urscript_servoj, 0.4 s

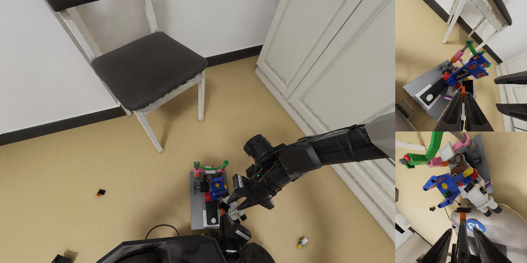R joints 30 122 -75 23 24 42, 266 -69 338, -35 51 -78, -35 -85 -40, 33. L joints -67 147 -57 -61 62 -80, 233 -39 300, 74 -4 -67, 52 -61 60, 5. Camera 230 40 823, 51 0 -86, -1 -100 0
servoj([0.5297, 2.1238, -1.3142, 0.3982, 0.4141, 0.7261]) # right
rq_move(166) # right
servoj([-1.1701, 2.5610, -0.9893, -1.0603, 1.0770, -1.3964]) # left
rq_move(243) # left

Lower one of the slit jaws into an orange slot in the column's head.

rq_move(169) # right
servoj([-1.1714, 2.5822, -1.0329, -1.0888, 1.1286, -1.4535]) # left
rq_move(255) # left
